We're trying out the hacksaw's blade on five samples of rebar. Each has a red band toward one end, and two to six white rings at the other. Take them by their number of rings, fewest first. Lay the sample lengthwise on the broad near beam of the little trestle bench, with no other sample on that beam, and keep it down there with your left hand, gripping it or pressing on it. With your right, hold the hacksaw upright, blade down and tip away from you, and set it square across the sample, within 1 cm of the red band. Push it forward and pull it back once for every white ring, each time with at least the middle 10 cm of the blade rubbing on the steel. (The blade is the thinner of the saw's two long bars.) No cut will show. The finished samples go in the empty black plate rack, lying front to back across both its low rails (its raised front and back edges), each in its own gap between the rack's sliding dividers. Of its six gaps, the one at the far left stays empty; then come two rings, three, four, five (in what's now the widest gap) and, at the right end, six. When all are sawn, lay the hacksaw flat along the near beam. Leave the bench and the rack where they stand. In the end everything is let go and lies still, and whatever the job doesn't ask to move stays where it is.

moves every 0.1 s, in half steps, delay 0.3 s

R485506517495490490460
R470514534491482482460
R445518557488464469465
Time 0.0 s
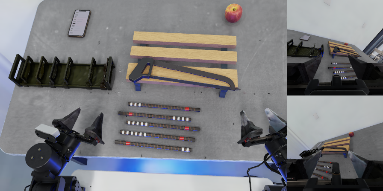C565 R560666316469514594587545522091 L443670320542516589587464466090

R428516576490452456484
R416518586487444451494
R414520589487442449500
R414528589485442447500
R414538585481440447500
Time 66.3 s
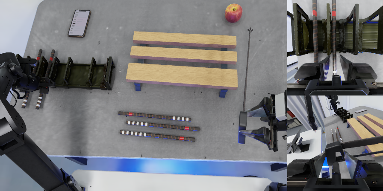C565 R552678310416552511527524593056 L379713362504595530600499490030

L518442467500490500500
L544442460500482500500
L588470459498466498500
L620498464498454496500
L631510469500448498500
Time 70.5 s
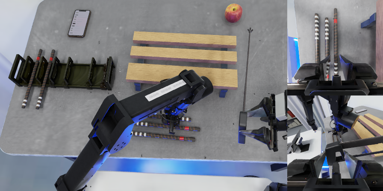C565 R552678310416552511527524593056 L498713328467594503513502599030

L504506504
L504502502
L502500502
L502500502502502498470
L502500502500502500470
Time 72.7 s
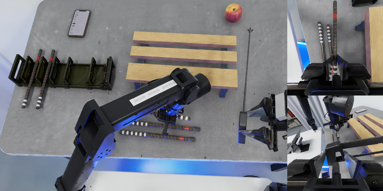C565 R552678310416552511527524593056 L495697325473596510530498595012

L490480545508598508490
L493482552510598507490
L493484554510598507490
L499484556510598507490
L505484554510598505490
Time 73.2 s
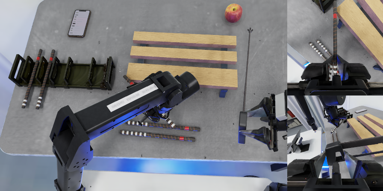C565 R552678310416552511527524593056 L490694330485596525585500553012

L511484554510598501490
L513484555508598500490
L517486557508598500490
L521486557508598498490
L527486557508600498490
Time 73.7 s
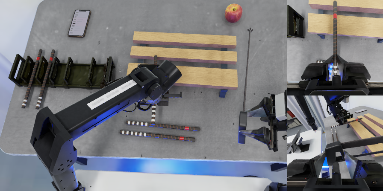C565 R552678310416552511527524593056 L489694340504596528598501480012

L531486558508600496490
L531486554506600496490
L529488551504600496490
R480502495498500504490 L526490545504598496490
R461506488498498508490 L526494539502596496490
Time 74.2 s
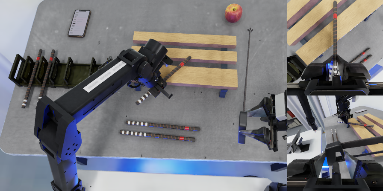C565 R552678310416552511527524593056 L492694352522596515557500418012

R429510480497498514490 L524498529500582494490
R409512477497498520490 L519500519498568494490
R397512477495498522490 L515514513498540494490
R397512481495498524490 L515528511498518494490
R409508489497500522490 L514526509500506492490
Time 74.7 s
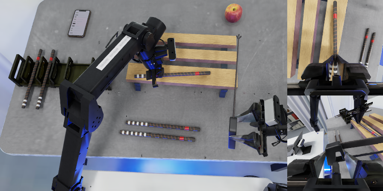C565 R540681305412547506522529593056 L495695362527596497494498400012

R424502496501500520490 L512522505502502494490
R444494505503502516490 L510514503
R458490508505502512490 L508504504
R477488513508504508490 L508504502
R491490514508504504490 L508504502
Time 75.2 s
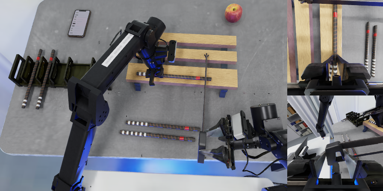C565 R520686298406534501514538591056 L496700364529596494486498401012

R497494516508504500490 L508504504
R499494516510504499490 L506504504
R499494516510504499490 L506502504
R499494514510504499490 L506502504
R499496512508502500490 L504502504
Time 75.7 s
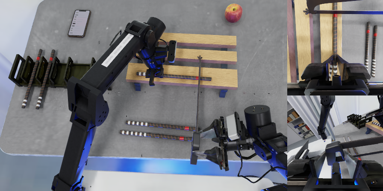C565 R518685297405531500513539591056 L496700364529596494486498401012

R499498510506502500490 L504502504
R500500506 L504502504
R500498504 L502502504
L502502504
L504502504
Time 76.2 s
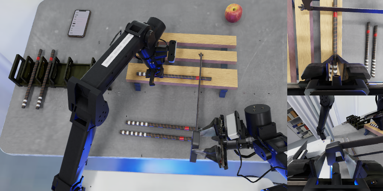C565 R518685299405531503515536592056 L496700364529596494487498401012

L504502504
R500510498 L502502502
R498522496 L500502500
R498526498
R498524500
R503516516
R505512528
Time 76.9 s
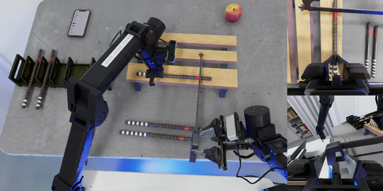C565 R517688299405531503515535592056 L496700364529595495487498401012

R509506556
R514504577494500500490
R519506597492500498490
R519506603492498498490
R519506595492498500490
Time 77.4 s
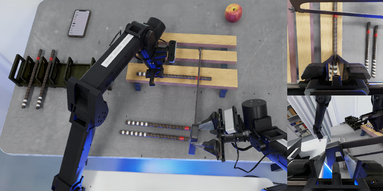C565 R519689310405531504514532594056 L496700364529595495487498401012

R518506585490500501490
R515502557488500501490
R510502536488500499490
R503504490488500499490
R496508456490500499490
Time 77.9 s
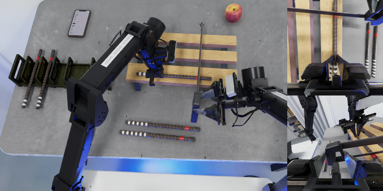C565 R522689335405530504514531594056 L496700364529595495487498401012

R487510405490500499490
R479510373490500501490
R477510359490500501490
R479510363490502501490
R485506397490502501490
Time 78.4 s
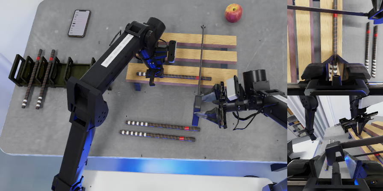C565 R521689322405531503514531594056 L496700364529595495487498401012

R488502429490502501490
R497502482492504498490
R503504516494502498490
R511504558
R516506579494502500490
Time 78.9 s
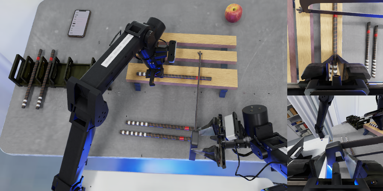C565 R517689300405531503513532594056 L496700364529595495487498401012

R519506597492502500490
R519506603492500500490
R519506597490500501490
R518506585488498499490
R515504557488500499490
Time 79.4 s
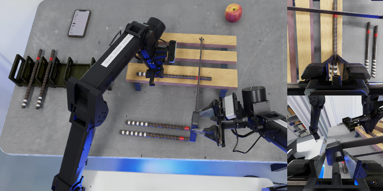C565 R520689322405531505514530594056 L496700364529595495487498401012

R510504534488500499490
R503506490488500499490
R498508456490500499490
R487510405490500499490
R479510373490500501490
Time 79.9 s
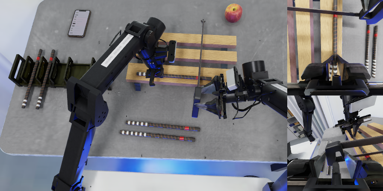C565 R523689336405530504514531594056 L496700364529595495487498401012

R477510359488500501490
R479510363490502501490
R483506397490502501490
R488502429490504501490
R496498468492504498490
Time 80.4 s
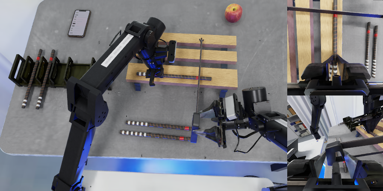C565 R519690308405531503513531594056 L496700364529595495487498401012

R499494488492502498490
R500498498494502498490
hold
hold
hold
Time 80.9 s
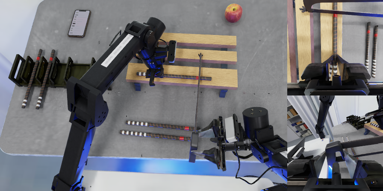C565 R517689299405531503514533593056 L496700364529595495487498401012

R500504500496500502490
R500508502498500506490
R501508514
R503508524
R511506554
R516506577494500500490
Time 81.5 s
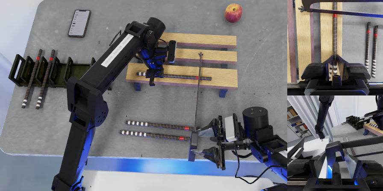C565 R517690300404529504513532594056 L496700364529595495487498401012

R519508597494500498490
R521510603492500498490
R521510597492500498490
R519510587492500498490
R515508559490500499490
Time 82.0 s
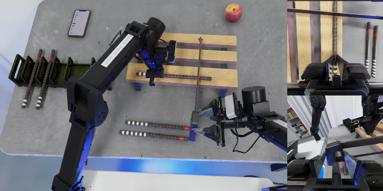C565 R520689322404528504513531594056 L496700364529595495487498401012

R512506537490500497490
R504508492492500496490
R498512458494502496490
R489514408494502498490
R482514375492500500490
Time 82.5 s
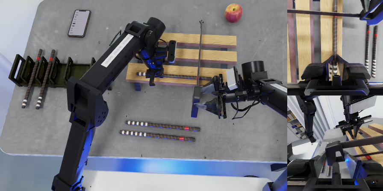C565 R523688336404528503512533594056 L496700364529595495487498401012

R477512361490500501490
R477512363492500500490
R483508395492502500490
R490504428492502500490
R499506482492504498490
